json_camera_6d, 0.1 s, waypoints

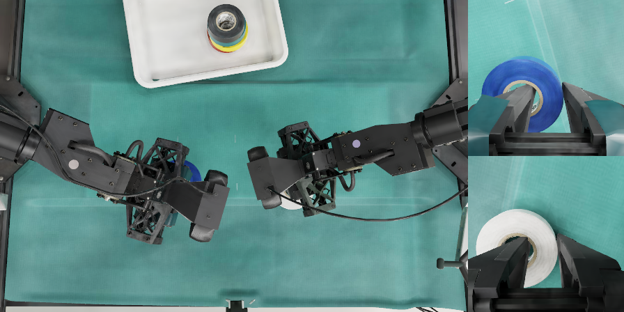R 100 36 753, -26 21 94, -29 -95 13, 25. L -97 68 687, 21 20 96, -27 95 -14, 25. Camera 769, 1 -14 -99
{"right": {"position": [0.100, 0.036, 0.753], "rotation": [-0.921, 0.237, -0.310, -0.287, -0.949, 0.127], "gripper": 0.025}, "left": {"position": [-0.097, 0.068, 0.687], "rotation": [0.940, 0.231, -0.253, -0.272, 0.952, -0.141], "gripper": 0.025}}

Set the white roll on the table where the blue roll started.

{"right": {"position": [0.100, 0.039, 0.738], "rotation": [-0.919, 0.248, -0.307, -0.298, -0.946, 0.130], "gripper": 0.011}, "left": {"position": [-0.094, 0.068, 0.682], "rotation": [0.935, 0.231, -0.268, -0.275, 0.951, -0.143], "gripper": 0.011}}
